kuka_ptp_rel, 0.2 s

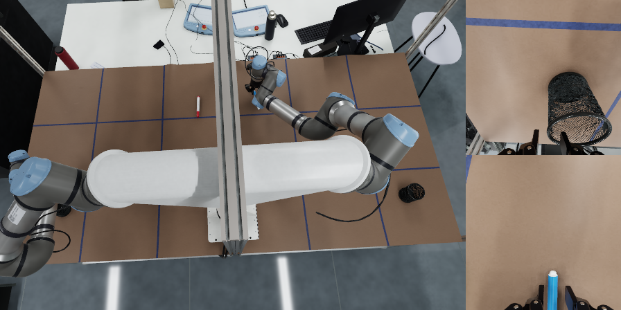R joints 51 -29 37 -64 120 41, 743 -190 33, 4 1 -100, 15 -99 0, 34. L joints -84 -62 -93 -73 -130 23, 91 957 112, -59 1 -81, -1 -100 0, 34. Camera -250 -5 1615, 35 -1 -94, -6 -100 -1

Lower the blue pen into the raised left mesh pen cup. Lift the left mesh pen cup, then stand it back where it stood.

R: PTP_REL {A1 -0.14, A2 0.27, A3 -0.91, A4 0.70, A5 -0.08, A6 0.03}
R: GRIP(0.3)
L: PTP_REL {A1 0.65, A2 0.08, A3 0.42, A4 -1.10, A5 -0.36, A6 -0.67}
L: GRIP(0.0)
